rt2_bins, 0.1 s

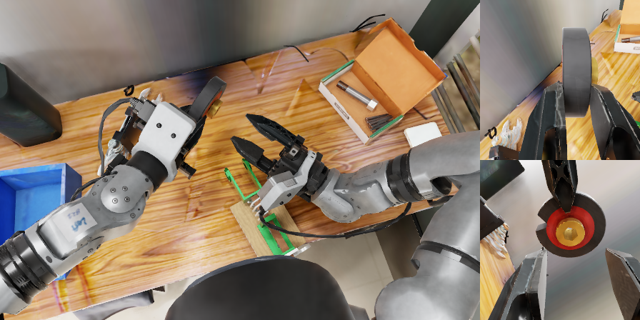R 296 -51 170, 74 65 18, 24 -50 83, 45. L 328 15 192, 67 -65 -36, -74 -64 -20, 19. Camera 87 15 698, 30 -8 -95, -27 -96 0

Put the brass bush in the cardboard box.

0 131 131 128 128 127 130 111 128 128 128 128 128 128 255
